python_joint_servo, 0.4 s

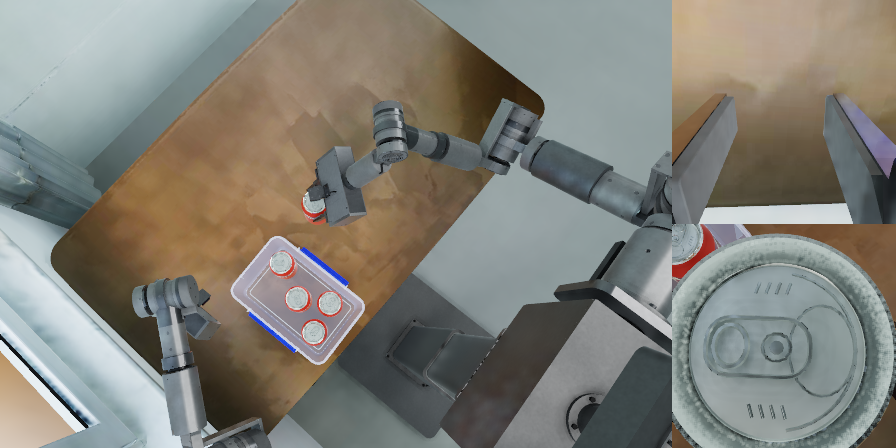R joints 151 -85 -122 -79 45 97 -10, 544 -68 235, 33 40 -86, 78 -63 0, 66. L joints -144 -85 143 -58 -46 98 49, 599 298 151, -10 0 -100, -99 -3 10, 33. Camera 337 107 1316, 13 -15 -98, -78 -63 0
right.servo_j([2.632, -1.485, -2.136, -1.374, 0.786, 1.688, -0.167])
right.gripper.move(0.066)
left.servo_j([-2.509, -1.479, 2.495, -1.010, -0.803, 1.712, 0.863])
left.gripper.move(0.033)

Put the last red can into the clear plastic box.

right.servo_j([2.689, -1.762, -2.165, -1.131, 0.653, 1.598, -0.198])
right.gripper.move(0.024)
left.servo_j([-2.510, -1.483, 2.495, -1.013, -0.804, 1.712, 0.861])
left.gripper.move(0.032)
